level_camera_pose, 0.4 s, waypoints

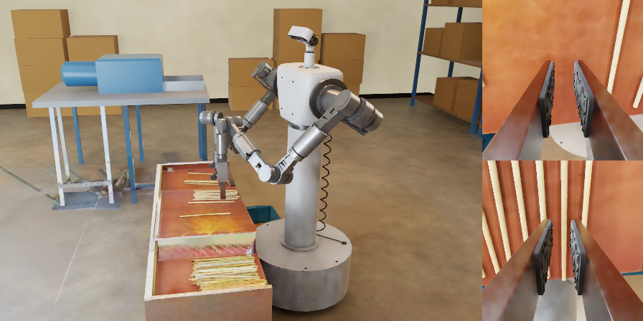R -98 845 2001, 2 99 -13, -2 13 99, 13. L -79 817 1788, 1 100 -7, -5 7 100, 15. Camera 922, 0 34 94, 100 0 0
R475711750502599487498513599013 L480704697501600493495507600015

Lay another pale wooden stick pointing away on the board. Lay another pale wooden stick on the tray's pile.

R476717756502599487498513599013 L479711711501600493496507600013
